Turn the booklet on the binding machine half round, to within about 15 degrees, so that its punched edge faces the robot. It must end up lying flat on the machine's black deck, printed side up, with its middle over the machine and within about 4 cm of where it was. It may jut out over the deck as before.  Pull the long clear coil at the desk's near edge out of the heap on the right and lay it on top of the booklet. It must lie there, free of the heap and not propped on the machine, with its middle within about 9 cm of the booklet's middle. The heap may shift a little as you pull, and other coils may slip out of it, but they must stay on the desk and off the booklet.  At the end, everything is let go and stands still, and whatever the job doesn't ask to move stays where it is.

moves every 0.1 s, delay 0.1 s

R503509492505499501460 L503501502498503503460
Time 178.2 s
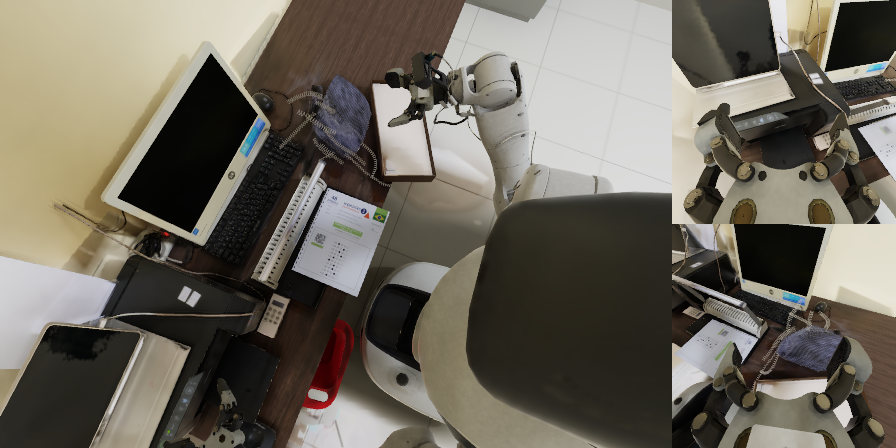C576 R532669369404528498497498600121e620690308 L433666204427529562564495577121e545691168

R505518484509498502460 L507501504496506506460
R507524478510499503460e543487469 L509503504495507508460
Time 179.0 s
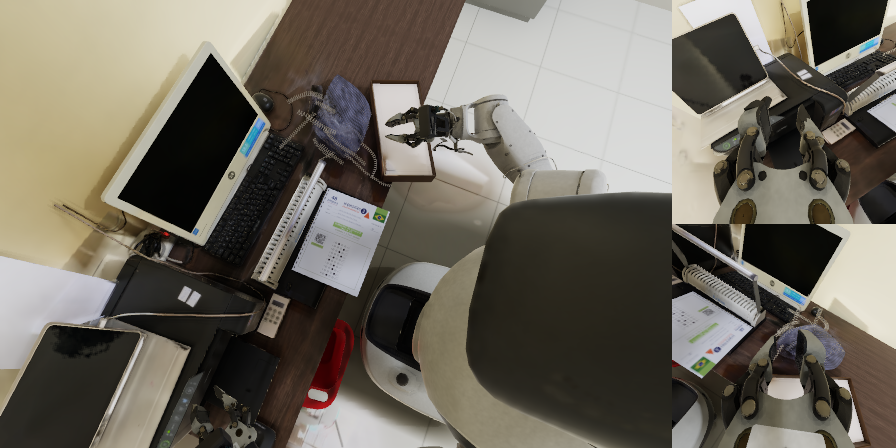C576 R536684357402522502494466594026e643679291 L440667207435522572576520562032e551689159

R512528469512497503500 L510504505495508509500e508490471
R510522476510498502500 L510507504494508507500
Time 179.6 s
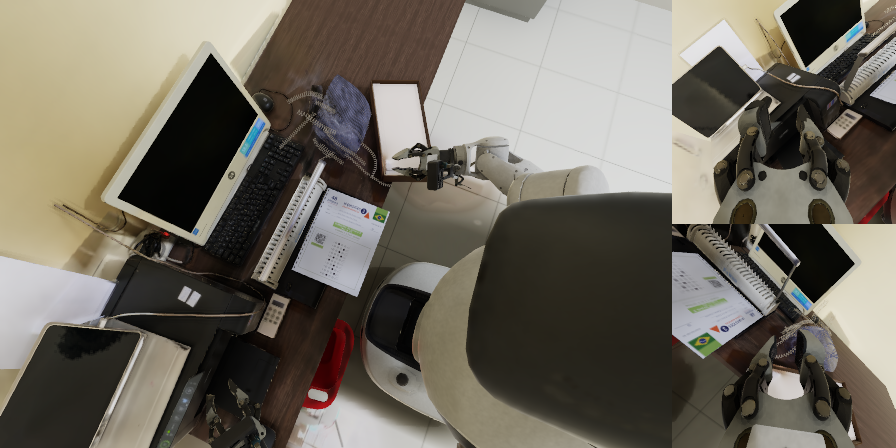C576 R542698341401516502492440580025e652668279 L446667210443518580578541546032e554685148

R510523476514497503500 L512506506493509510500
R509520480509498502500 L509505504495506507500e501484474
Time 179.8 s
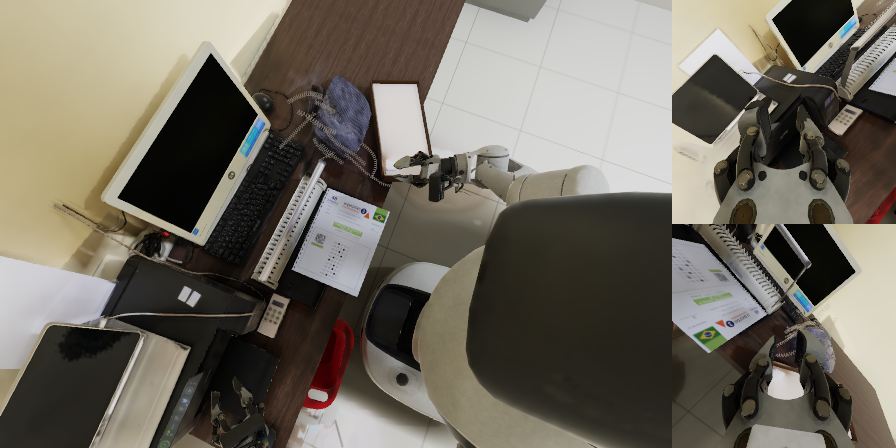C576 R544701337401514502492432573025e653667277 L448668211447518583578548540032e555683144

R509520480510498502500 L510505505495507507500e499478465
R509522477515498503500 L515508507492511510500
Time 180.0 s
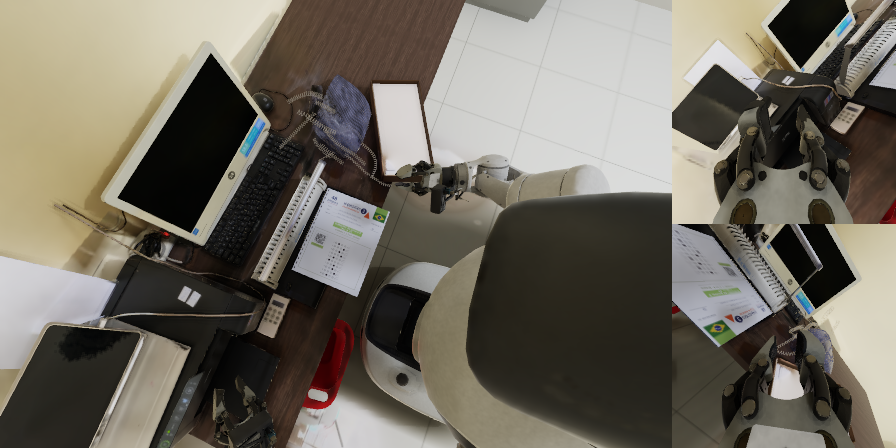C576 R545705333401512501492426567025e654665275 L450668212449517585577554535032e555680139

R507519483509499501500 L510506504494507506500
R507517484509498502500 L509505504495506507500e495478474
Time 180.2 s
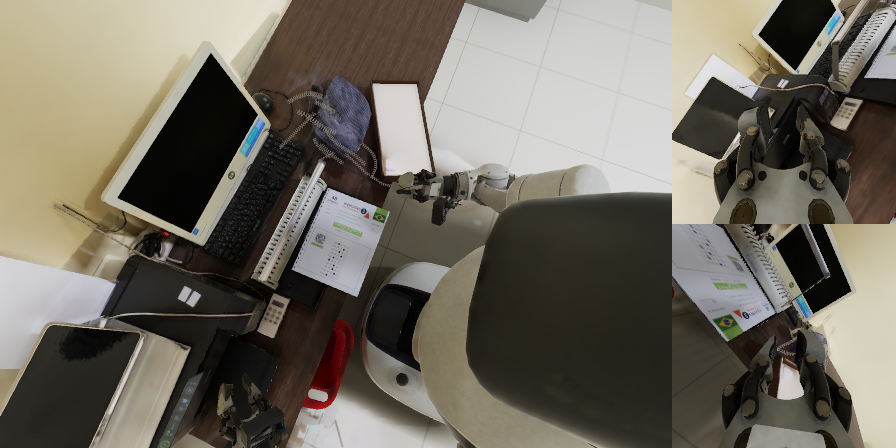C576 R547709329401510501492420559025e653665273 L453669214454518587575560527032e554676134

R508519481516497503500 L512504506493510511500e492471467
R508526479517498503500 L517509508490512511500
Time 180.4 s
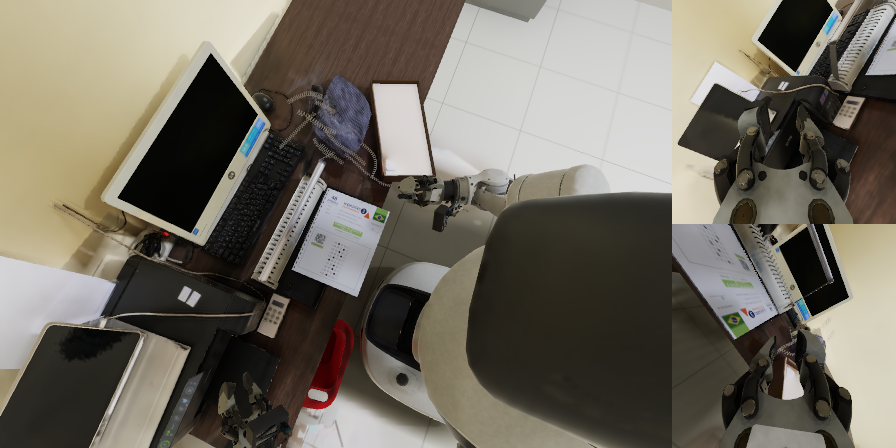C576 R548712326400508499493414551025e653665272 L454669215457517589572566522032e553673129

R506523481517498504500 L515507506492511512500
R504522484517497504500 L516505507492512512500e491479482
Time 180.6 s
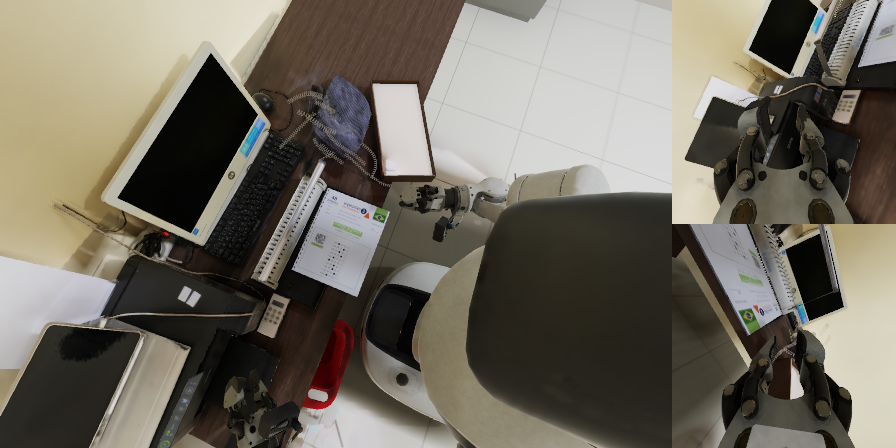C576 R550716322400506498494408539025e651666270 L457670216463519591567574512032e551668125

R502522487517497504500 L515506507491511512500e489479483
R500521491517497504500 L515506507491511512500
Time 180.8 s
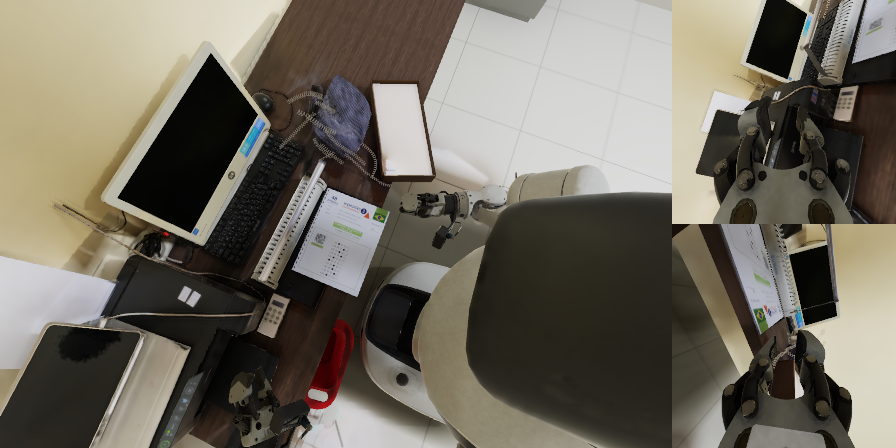C576 R551720319400503497496403526025e649669270 L460671217468521592560580502032e550664121

R499519493517497503500e491513506 L516505508492512512500
R497515497514498503500e492511507 L516504508493512512500
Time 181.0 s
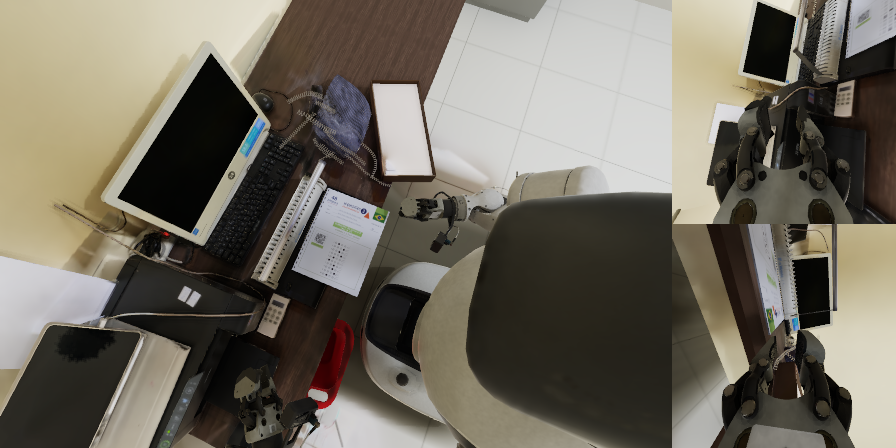C576 R551724317400501495498401513025e647671270 L463672219473524593552585493032e548661119

R497512500511498502500 L515504507493511511500
R497507501506499501500 L510503505495507507500
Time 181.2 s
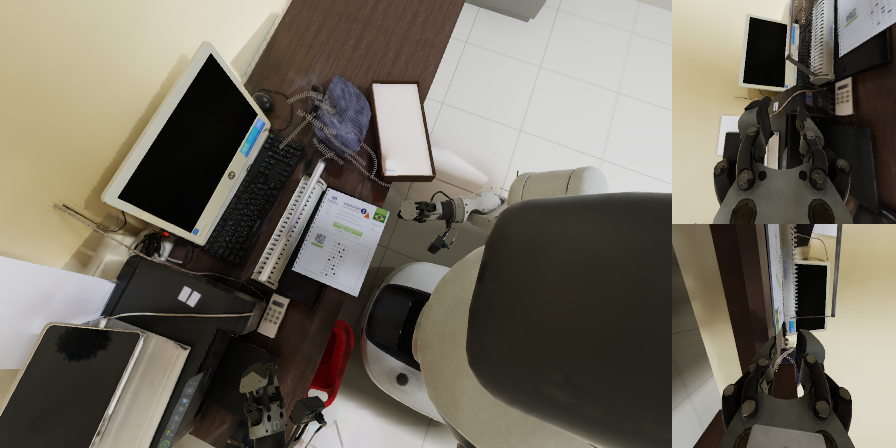C576 R550727316400500493500400503025e646673272 L466673220479527594544589484032e546658117

R498502501 L508502505496506506500
L509502505496506507500
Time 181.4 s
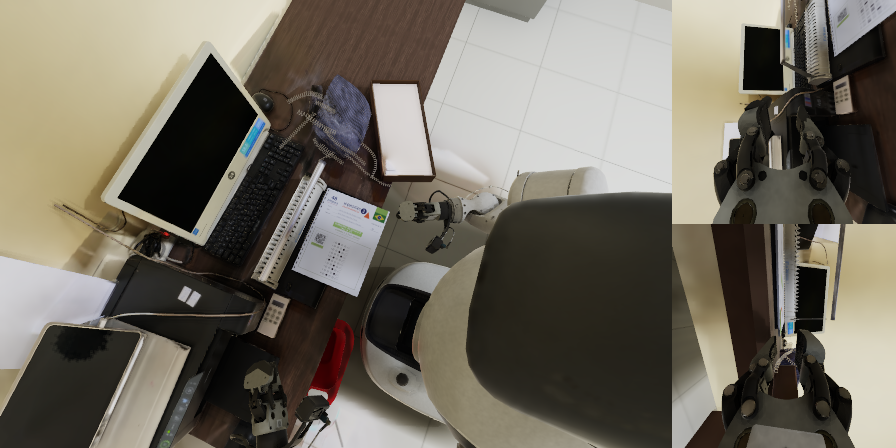C576 R550728316400500492500400500025e645674272 L468674221482529594538590480032e544657116

L509502504496506506500
L508502504497505505500
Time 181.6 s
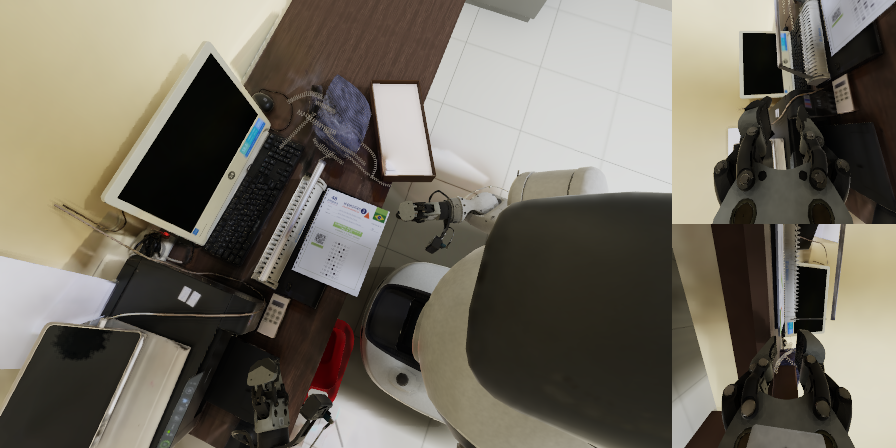C576 R550728316400500492500400500025e645675272 L469674221484531594533591476032e543655116

L505501503498503503500
L506501503498504503500
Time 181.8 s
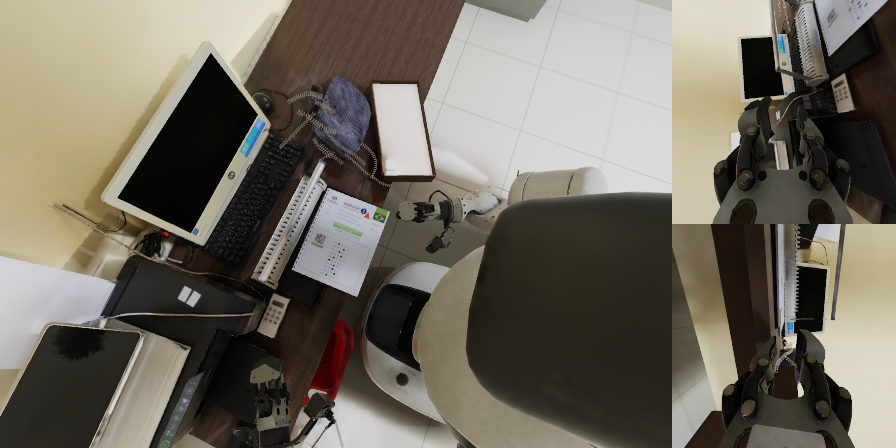C576 R550728316400500492500400500025e645675272 L470674222486532594529592473032e542654115

L506501503497505505500
Re496502495 L507501503497505505500
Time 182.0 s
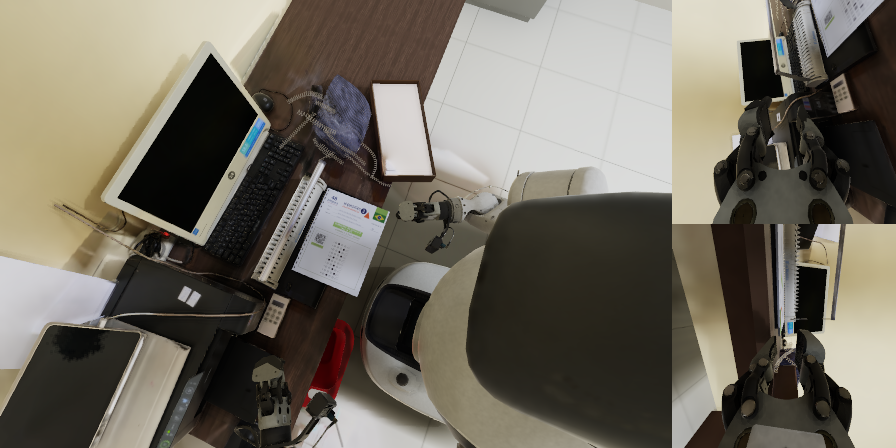C576 R550728316400500492500400500025e645675272 L471675222487533593526592471032e542654115

Re496502495 L505500502498503503500
L502500501
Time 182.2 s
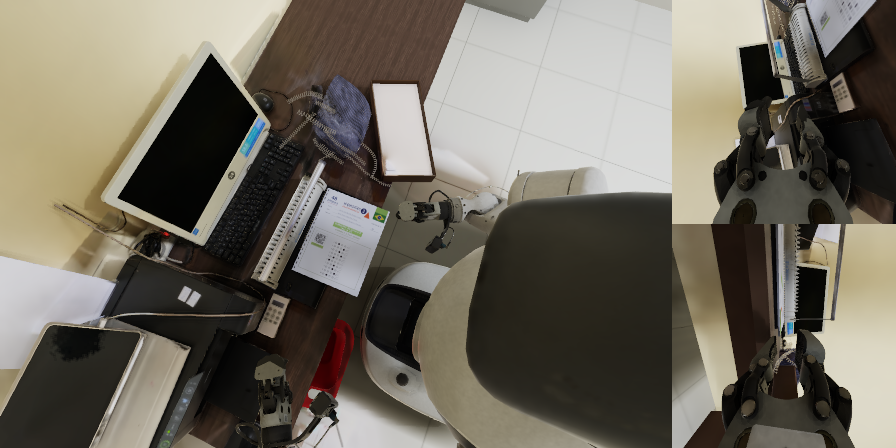C576 R549728316400500492500400500025e644675272 L472675223489535593523592468032e541653114

L501500501
hold
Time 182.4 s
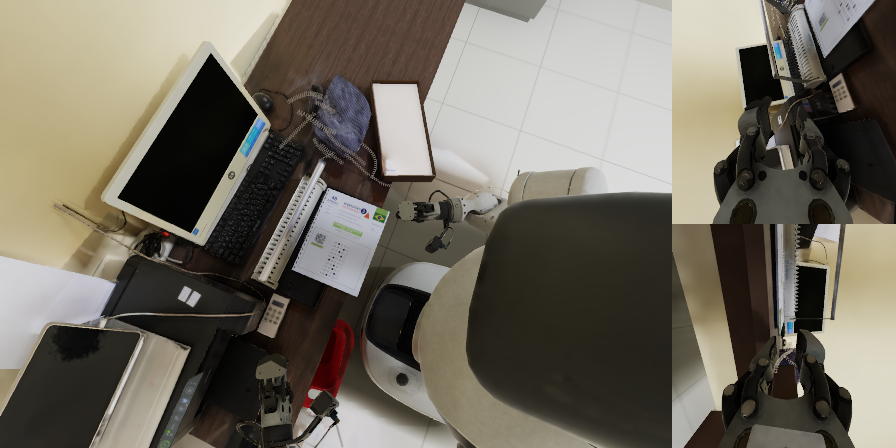C576 R549728316400500493500400500025e644675271 L473675223489535593522592468032e541652114

R500503500
R498505500
R497505499
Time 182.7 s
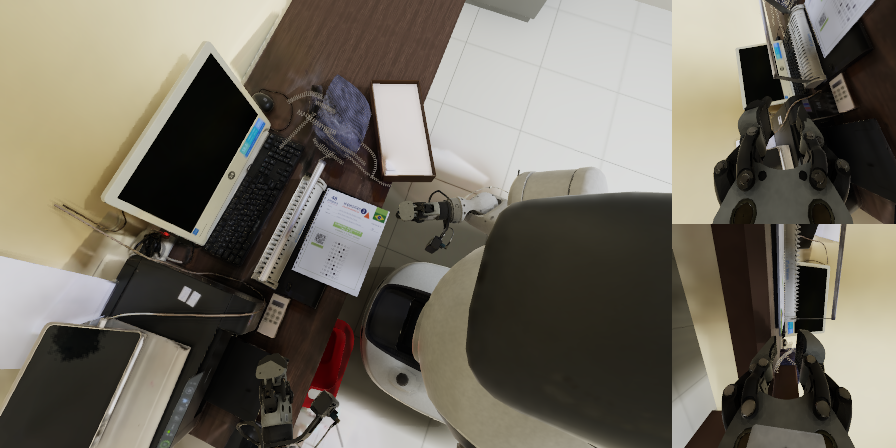C576 R549729316400500493500400500025e644675271 L473675223489535593522592468032e541652114

R496502499
R494502499
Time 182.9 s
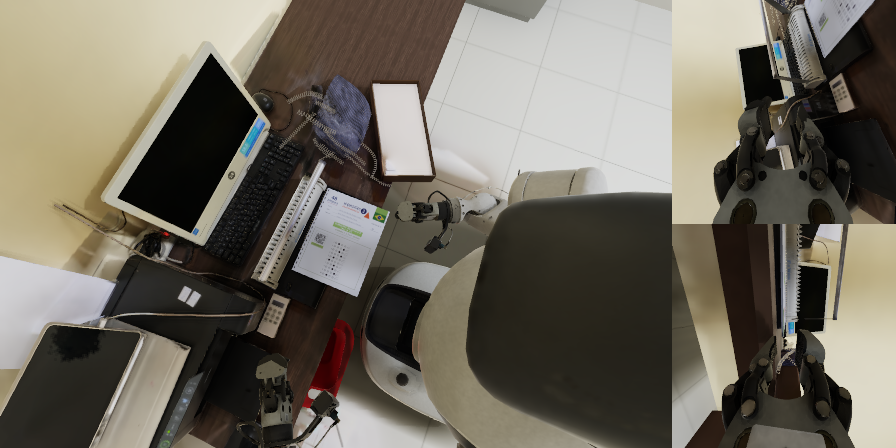C576 R549730316400500493500400500025e643676272 L473675223489535593522592468032e541652114

R493501499
R493501499
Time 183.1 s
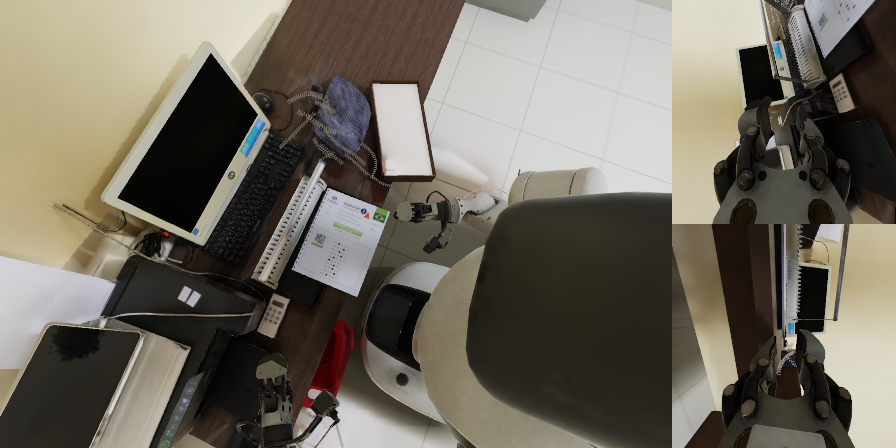C576 R548730316400500492500400499025e643676272 L473675223489535593522592468032e541652114

R493500499
R493500499
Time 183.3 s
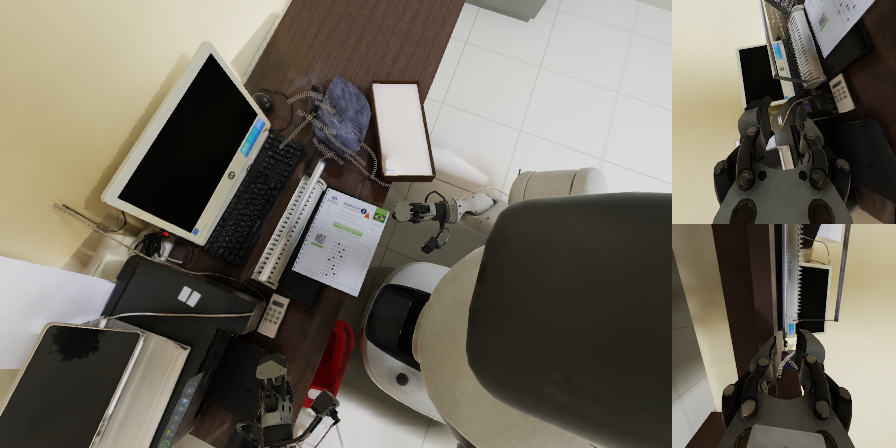C576 R547730316400500492500400500025e642677272 L473675223489535593522592468032e541652114

R493500498
R493499499
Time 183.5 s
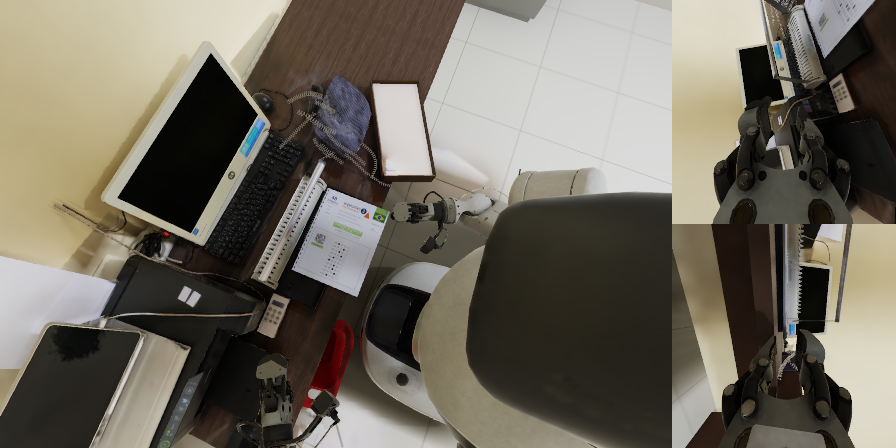C576 R545730316400500493500400500025e641677272 L473675223489535593522592468032e541652114

R493499499
R493499499
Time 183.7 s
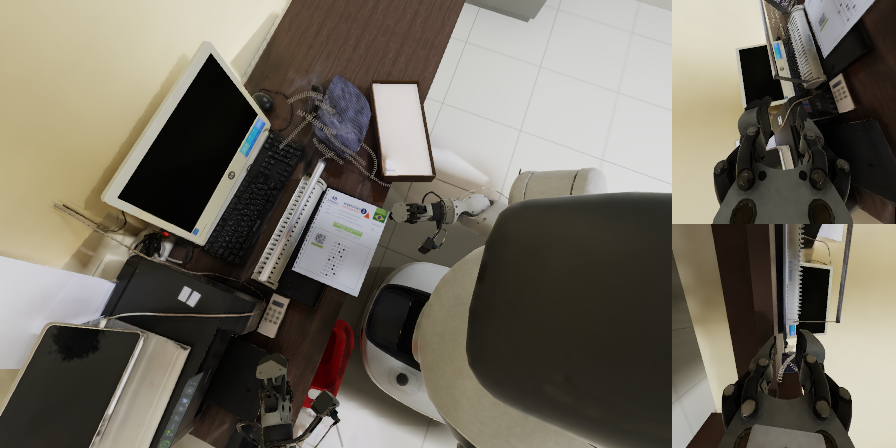C576 R544730316400500493500400500025e641678272 L473675223489535593522592468032e541652114

R492499499
R492499499
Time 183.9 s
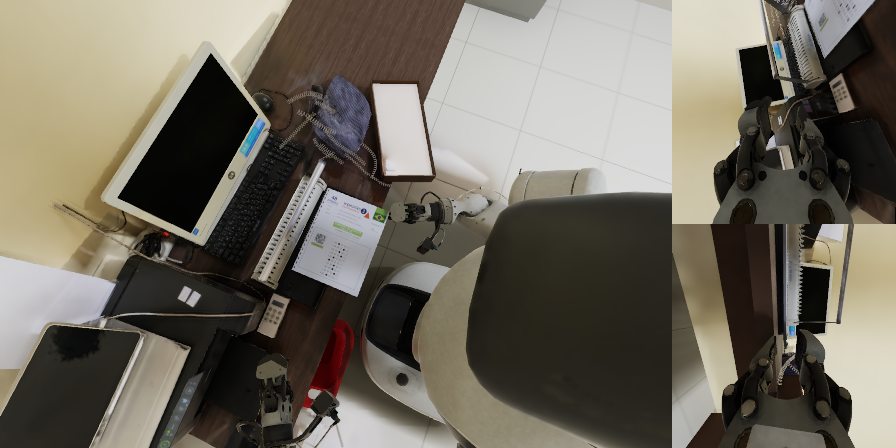C576 R543731316400500493500400500025e640678271 L473675223489535593522592468032e541652114

R493499499
R493499498
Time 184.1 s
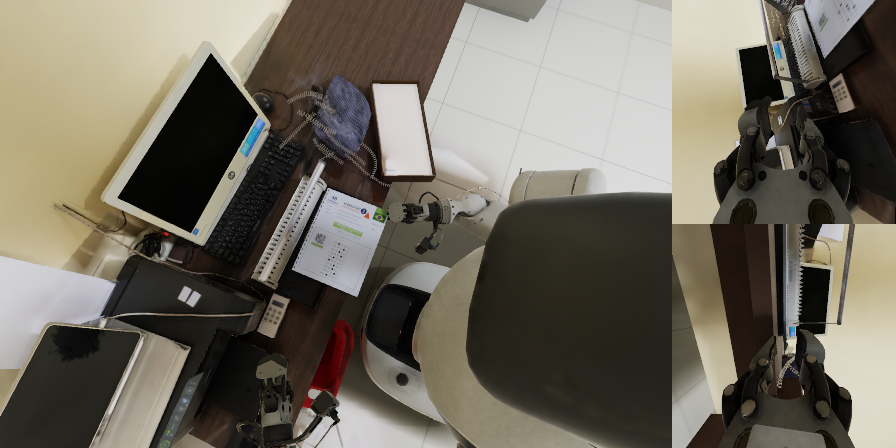C576 R542731316400500493500400500025e640679271 L473675223489535593522592468032e541652114

R493499499
R492498499e501501505
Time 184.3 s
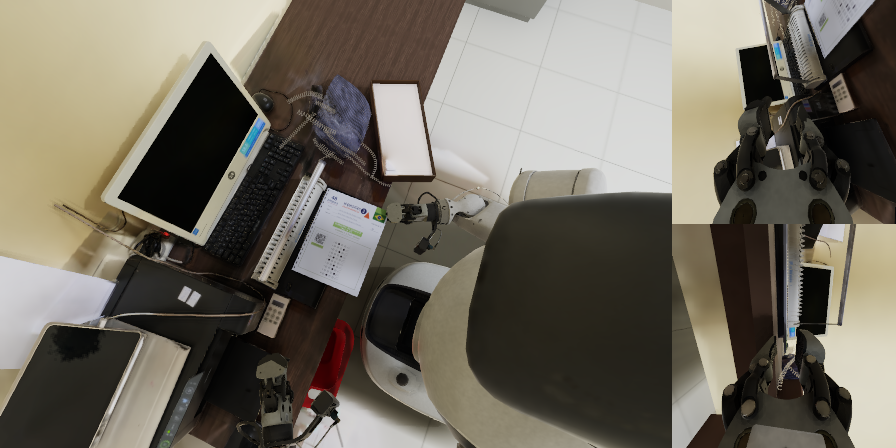C576 R541731316400500493500400500025e639679271 L473675223489535593522592468032e541652114

R492498499e501501507
R494499497
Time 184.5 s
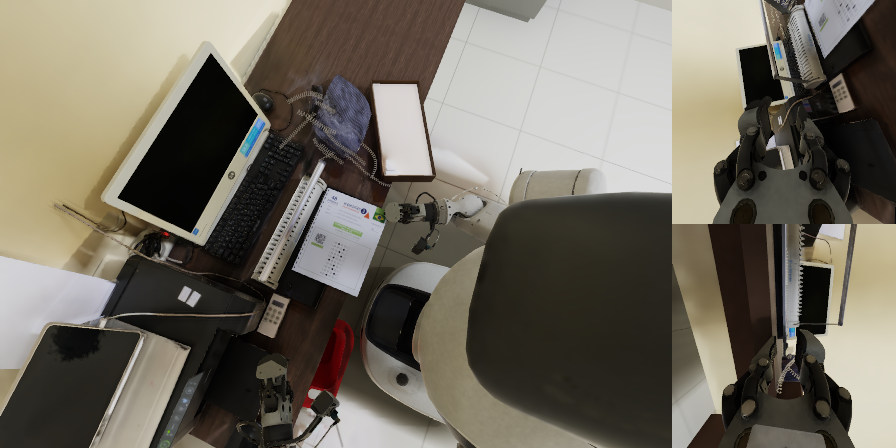C576 R539730316400500493500400500025e639679272 L473675223489535593522592468032e541652114

R497500498
R498499500
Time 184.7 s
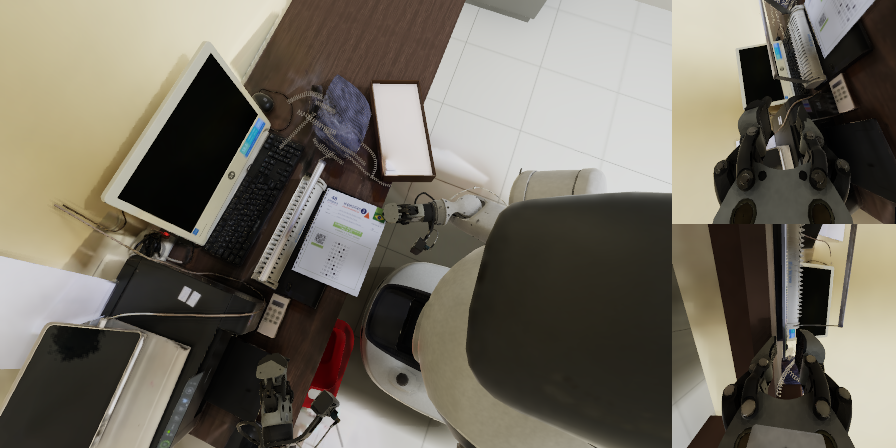C576 R538730315400500493500400500025e640679273 L473675223489535593522592468032e541652114

hold
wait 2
R499499500500500501474 L502498501501503502500
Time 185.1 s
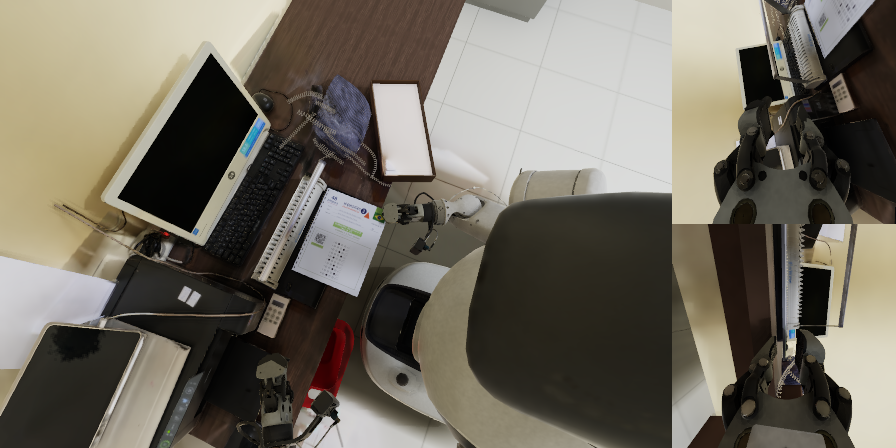C576 R538730315400500493500400500025e640679273 L473675223489535593522592468032e541652114

R499500500500500501474 L504496501501506504500
R503492493502498500486 L504496501501509506500
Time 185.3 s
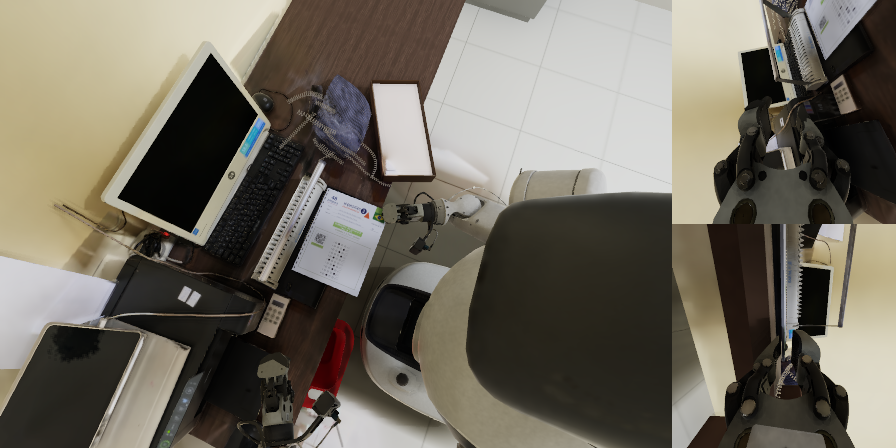C576 R538730316400499493501400500008e640679273 L474674223492534594519593468032e540652114

R506482488503497500500 L505495502501510507500
R507472485505493501500 L504495502501510507500
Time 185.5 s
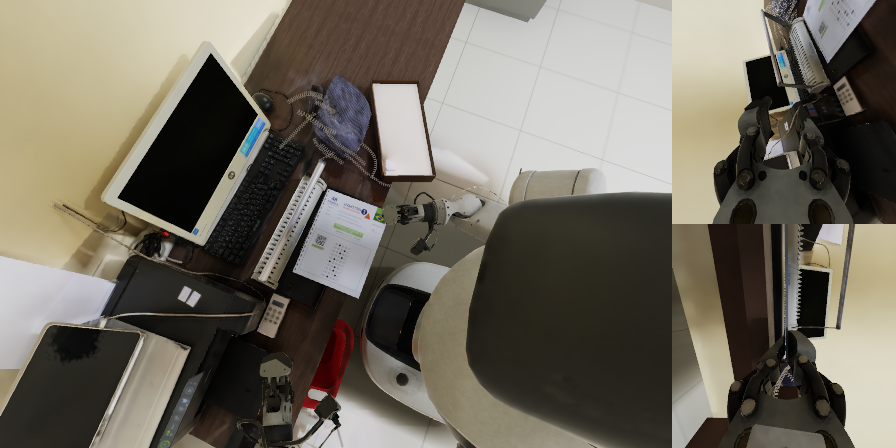C576 R538728314400500491501400498002e641678272 L475673224497533594512594468032e538651114

R507468485508490502500e522483511 L504495502501510507500
R506473490508491502498e520485515 L502497501500507505500
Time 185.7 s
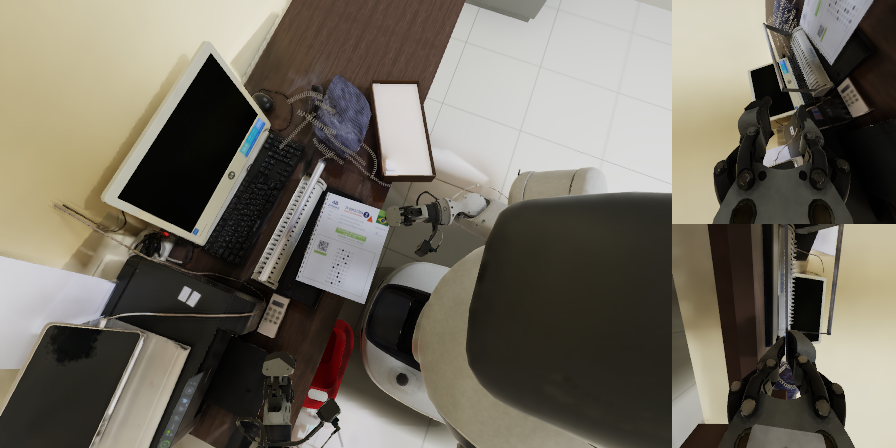C576 R539722311401499486502400494002e644675272 L477672224502532595504595468032e536650114

R505473488508488501498 L503497502501507505500
R503468487510486501498 L505496502501510507500
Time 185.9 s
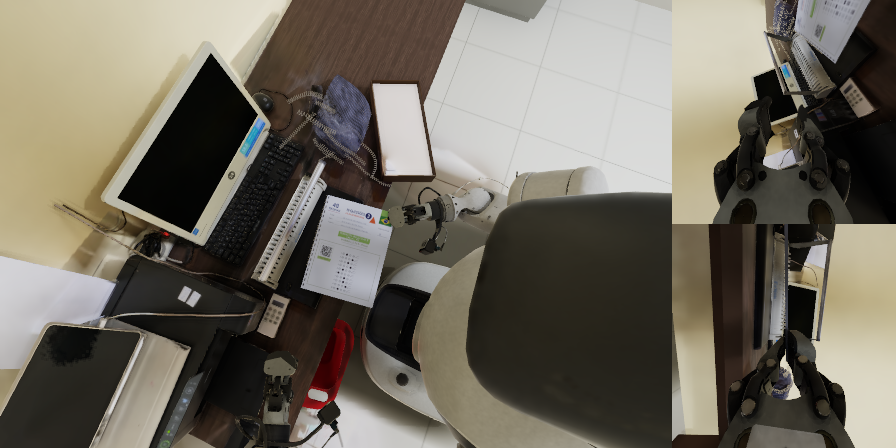C576 R540717309402499479503401489002e648673275 L477671225506531595499595469032e533649114

R502476492507491502498 L503498501500507505500
R501478493507490502498 L502498502501507505500
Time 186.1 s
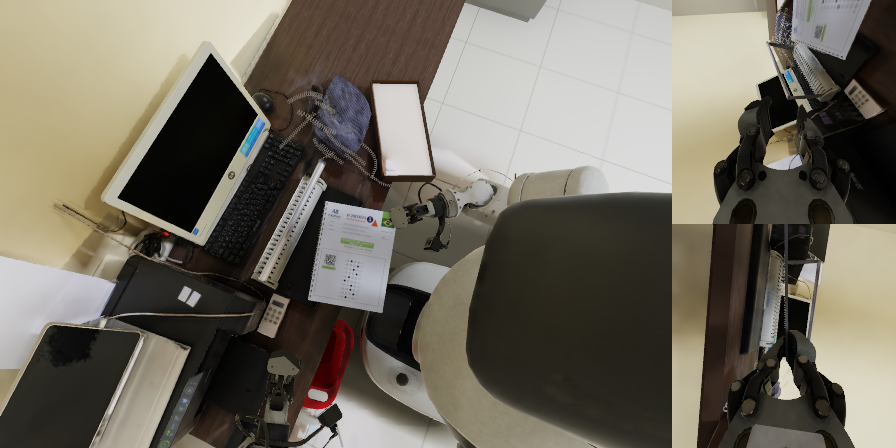C576 R541711306405500470505402483002e650671278 L479670225511531594493595470032e531648114

R501473490510487502498 L505497503501510507500
R498467491512485503498 L505497503501511508500
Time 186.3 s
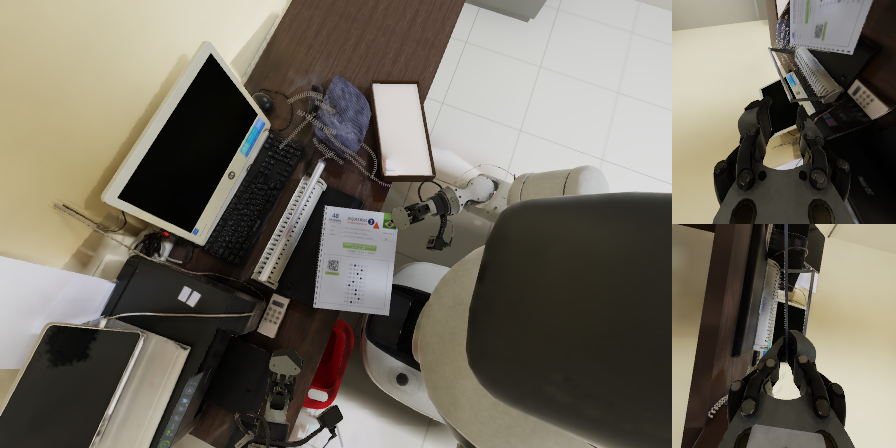C576 R541707305407501463508403478002e652669281 L480670226516531594487595471032e529647115

R497471491511484502498e507493533 L506496503501511508500
R495473492511484503498e503496538 L506498503501511508500
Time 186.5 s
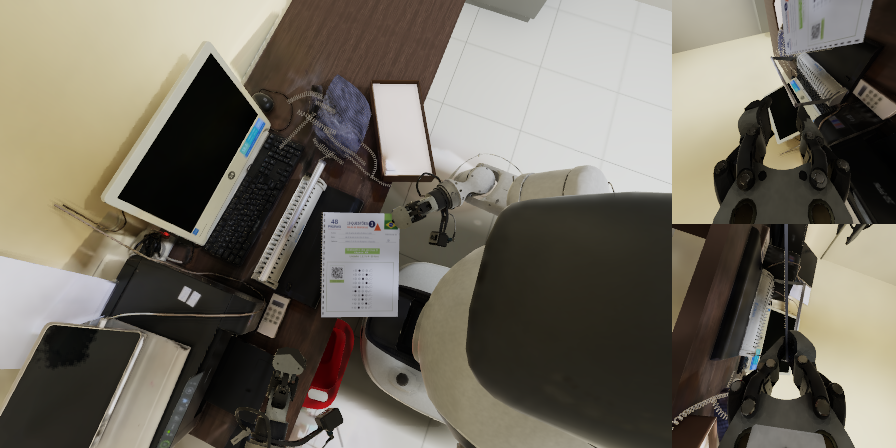C576 R540700303411503454512405472002e653668286 L481669227522531593479594474032e526647115

R494474492512483503498 L505497504501512508500
R492476493511484503498 L505498504501511508500
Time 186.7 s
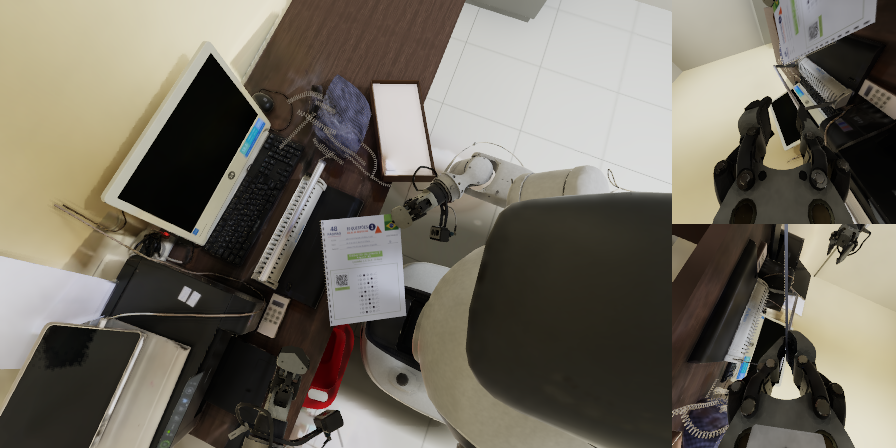C576 R539695301417506444517407466002e654668293 L483669227528532591471593476032e523647116

R491477493511484504499 L504497504502511508500
R490479493511483504498 L506498504502512508500
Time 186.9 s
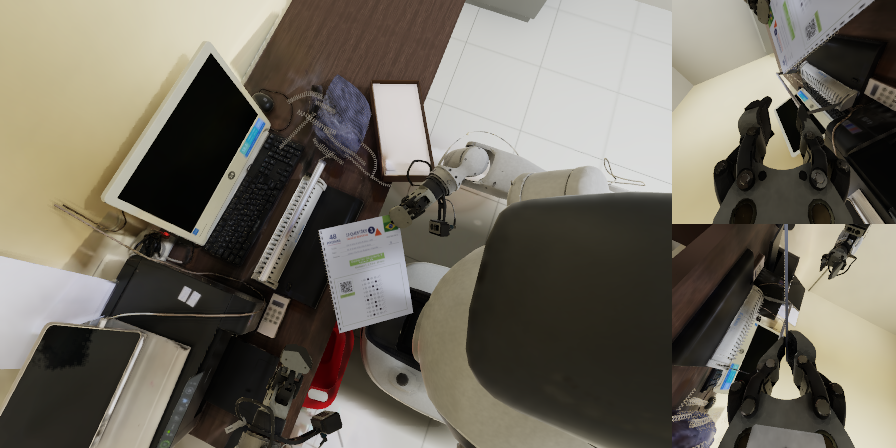C576 R537691299424509436522410462002e652668301 L485669228533533588464591480032e521648118

R489480494511483503498 L505498505502511508500
R488482494510483503498 L505498506502511508500e485501509
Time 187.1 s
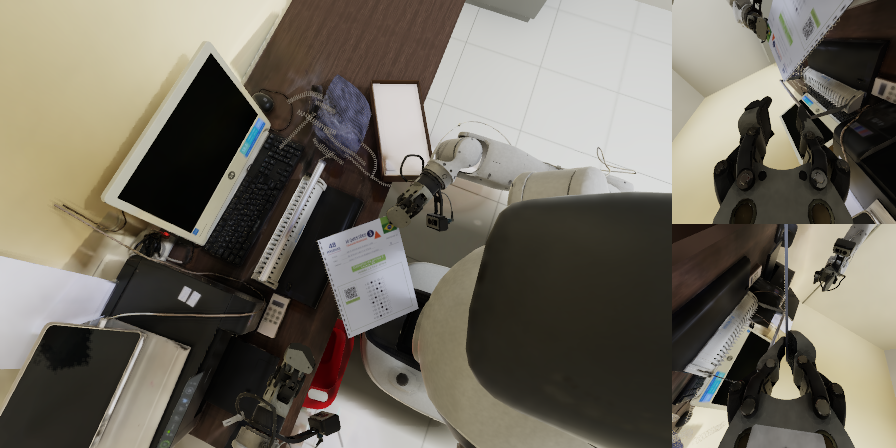C576 R535687298432512428529414458002e649669308 L486669228539534586457589484032e518649120

R487483493510483504499e476493553 L505499505502512508500e484498509
R487485494510484504498e473488555 L505500504501512508500
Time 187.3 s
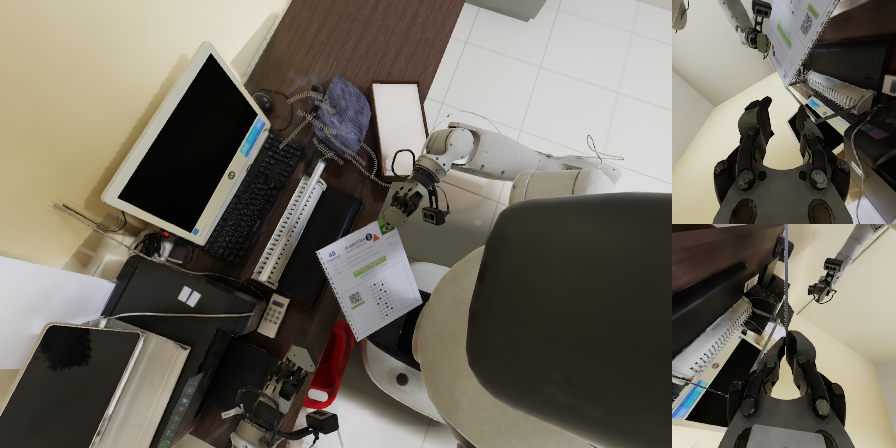C576 R533683296440516421535417456002e645669318 L488668230544535583451586490032e515650122

R488487493511483503498 L505500505501511508500
R487489493510483503498 L506500506502511508500
